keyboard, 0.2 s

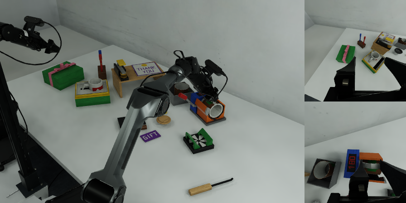R 230 628 1020, 51 78 37, 49 8 -87, 49. L -422 477 1151, 41 57 71, 86 1 -51, 82. Camera 738, 0 54 84, 100 1 0

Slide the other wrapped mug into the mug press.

R> f1 z14
